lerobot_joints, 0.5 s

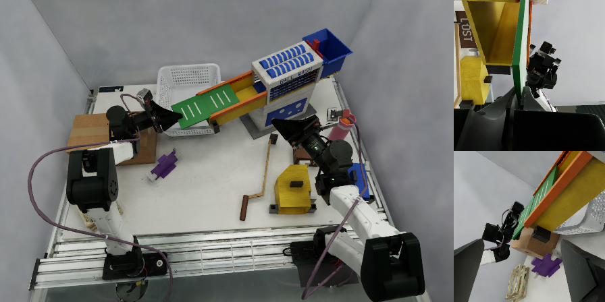R joints 5 59 26 44 -26 65, 324 -175 283, 85 50 17, 38 -35 -85, 83. L joints 0 112 61 60 69 -99, 421 138 227, 36 -93 5, -2 5 100, 5. Camera -141 10 932, 51 -3 -86, -7 -100 -1
{"right_j1.pos": 4.6, "right_j2.pos": 58.9, "right_j3.pos": 25.6, "right_j4.pos": 44.1, "right_j5.pos": -25.8, "right_j6.pos": 65.2, "right_grip.pos": 99, "left_j1.pos": 0.4, "left_j2.pos": 112.0, "left_j3.pos": 61.3, "left_j4.pos": 59.9, "left_j5.pos": 69.5, "left_j6.pos": -99.0, "left_grip.pos": 6}

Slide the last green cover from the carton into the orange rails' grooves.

{"right_j1.pos": 4.6, "right_j2.pos": 58.9, "right_j3.pos": 25.6, "right_j4.pos": 44.1, "right_j5.pos": -25.8, "right_j6.pos": 65.2, "right_grip.pos": 100, "left_j1.pos": -1.3, "left_j2.pos": 112.4, "left_j3.pos": 62.2, "left_j4.pos": 59.0, "left_j5.pos": 67.4, "left_j6.pos": -98.5, "left_grip.pos": 0}
